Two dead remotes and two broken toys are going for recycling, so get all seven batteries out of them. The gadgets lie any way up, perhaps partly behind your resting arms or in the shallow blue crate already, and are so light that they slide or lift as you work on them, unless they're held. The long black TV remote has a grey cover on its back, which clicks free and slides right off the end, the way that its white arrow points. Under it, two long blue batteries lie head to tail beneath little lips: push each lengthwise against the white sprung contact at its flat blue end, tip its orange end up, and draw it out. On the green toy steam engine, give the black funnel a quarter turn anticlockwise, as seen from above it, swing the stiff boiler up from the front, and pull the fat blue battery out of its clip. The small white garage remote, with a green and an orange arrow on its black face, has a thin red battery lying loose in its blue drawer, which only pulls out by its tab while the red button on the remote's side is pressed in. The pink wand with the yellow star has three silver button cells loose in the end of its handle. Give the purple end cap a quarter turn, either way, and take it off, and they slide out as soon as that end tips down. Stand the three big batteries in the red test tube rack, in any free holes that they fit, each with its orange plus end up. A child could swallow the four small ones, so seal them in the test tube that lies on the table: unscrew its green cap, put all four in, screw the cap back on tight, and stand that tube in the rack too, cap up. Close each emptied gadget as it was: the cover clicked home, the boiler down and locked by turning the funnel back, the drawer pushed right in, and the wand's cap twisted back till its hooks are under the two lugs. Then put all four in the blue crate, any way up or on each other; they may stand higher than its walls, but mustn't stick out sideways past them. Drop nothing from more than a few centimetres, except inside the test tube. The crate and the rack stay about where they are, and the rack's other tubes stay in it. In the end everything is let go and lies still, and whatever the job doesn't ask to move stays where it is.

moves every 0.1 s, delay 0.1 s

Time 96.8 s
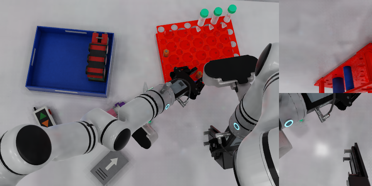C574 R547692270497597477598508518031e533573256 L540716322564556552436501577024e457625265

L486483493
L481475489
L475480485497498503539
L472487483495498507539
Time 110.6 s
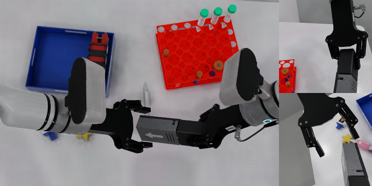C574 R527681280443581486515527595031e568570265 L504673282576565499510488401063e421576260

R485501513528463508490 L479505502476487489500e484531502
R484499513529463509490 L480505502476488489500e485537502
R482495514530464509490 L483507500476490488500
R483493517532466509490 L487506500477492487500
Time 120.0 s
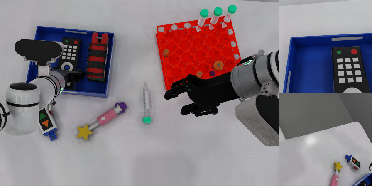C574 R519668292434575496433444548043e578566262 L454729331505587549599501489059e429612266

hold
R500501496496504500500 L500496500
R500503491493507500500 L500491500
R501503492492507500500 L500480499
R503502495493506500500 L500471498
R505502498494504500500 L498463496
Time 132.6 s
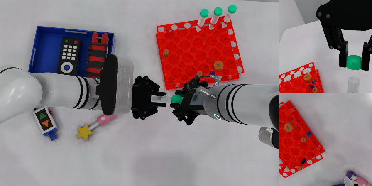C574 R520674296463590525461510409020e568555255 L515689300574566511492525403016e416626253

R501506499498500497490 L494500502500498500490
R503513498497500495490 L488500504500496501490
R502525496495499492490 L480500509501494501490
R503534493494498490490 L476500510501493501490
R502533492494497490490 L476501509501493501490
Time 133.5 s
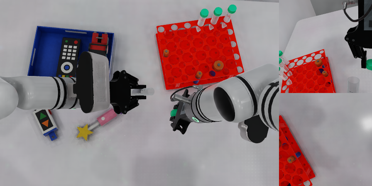C574 R521696291483598510470505405020e549567260 L503689304571567520503526403016e409625248

R498527490496494495490 L493502503499499499490
R497531489496492494490 L494503503498500499490
R495536486496491493490 L494504502497500499490
R497527488497493495490 L497502501
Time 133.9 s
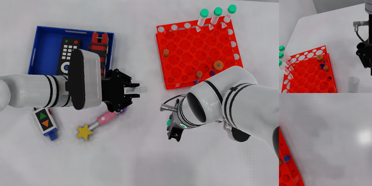C574 R520708287491599504480502402020e541577262 L500690305572567519503524403016e409626248

R496522490498493496490 L501503500498502498490
R495523491498491496490 L503504499497505497490
R493526489498490496490 L504504500497504498490
R493526488498490496490 L505502499498502498490
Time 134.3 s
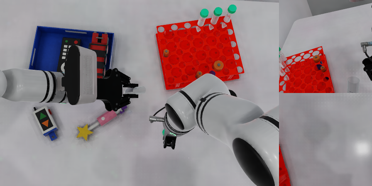C574 R517717284496600501492501400020e535587261 L501691305574566513499521402016e411627249

R495525490498493496490 L503501499
R498522493499496498490
R499518495499497499490
R500515497
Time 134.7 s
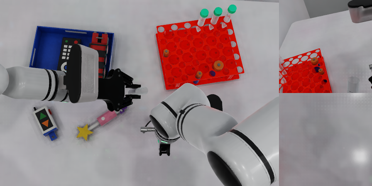C574 R516725281499600499499499400020e532595260 L502691305575565512498521402016e413628249

R500512499
R501510498
R500509499
R500509499
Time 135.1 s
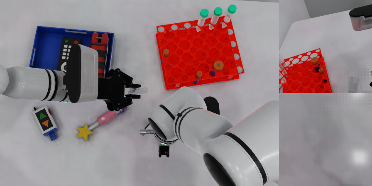C574 R516729281499600499500499400020e532599260 L501691305575565513498521402016e413628249

R501509499
R501508499
R500505500500500500515
R500502500500500500515
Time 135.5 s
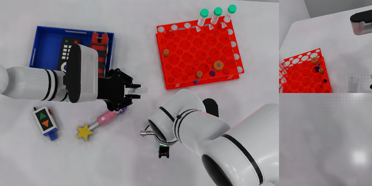C574 R516732281499600499500499400021e532602260 L501691305575565513499521402016e413628249

R500501500500500500513
hold
hold
hold
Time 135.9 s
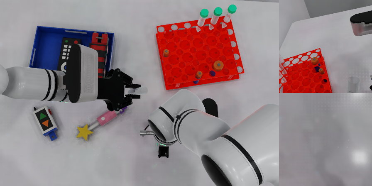C574 R516732281499600499500499400034e532601260 L501691305575565513499521402016e413628249

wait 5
R500495500
R500490500
R499476501
R498466501
R499474502501501504500 L516505512499486494490
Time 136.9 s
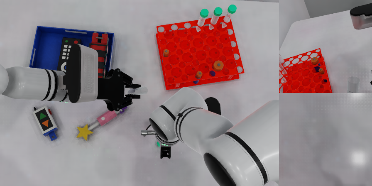C574 R517724281500600498500498400034e533596261 L501691305575565513499521402016e413630248

R501487500500502508500 L531510523498473488490
R507496495499503509500 L540512524498470483490
R510499495499504509500 L543509526499470480490
R509499494499504508500 L537510521499474481490
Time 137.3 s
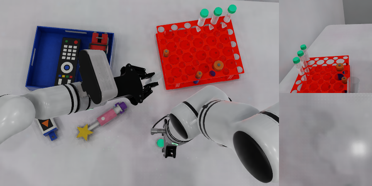C574 R519721279489599498498498400034e541589265 L515696316576549543543512410016e418641241

R507499496499504507500 L531509516499478482490
R504499498499502505500 L518509509498485487490
R502499499500501504500 L512507502498491490490
L505503501499495495490
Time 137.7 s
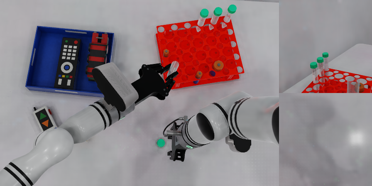C574 R521721278481598498495497400034e549589268 L522698322572536560563504422016e429653233

L504502497498498497490
hold
hold
hold
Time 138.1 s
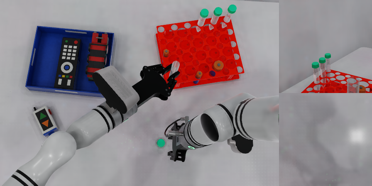C574 R521721278481598498495497400034e550589269 L523699321572535560564501423016e433655229

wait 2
L500502500
L500505501
L500512501
L501517500499500498490
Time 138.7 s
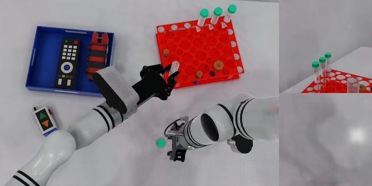C574 R521721278480598498495497400034e550589269 L523701322572535561564503423016e435656228

L502519498
L504517497498500498490e512503499
L504513498e506500503
L501510500
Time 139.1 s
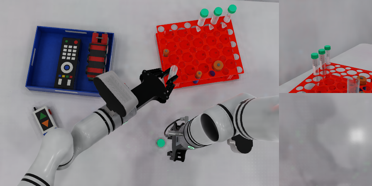C574 R521721278480598498495497400034e550589269 L523708321572534560564501423016e441658227

L501508500
L502507499
L502506499
L502505500
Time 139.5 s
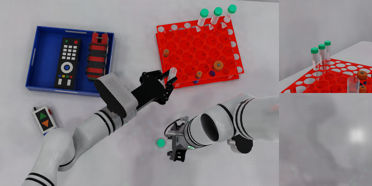C574 R521721278480598498495497400034e550589269 L523711321572534560564501423016e444658228

L502505500
L502505500e499498505
L501503500500500500514e497498505
L498501501499499500512
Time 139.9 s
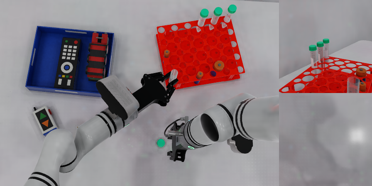C574 R521721278480598498495497400034e550589269 L524713321573534560564500423016e445658228

L498501501500500500510
hold
hold
L502499500
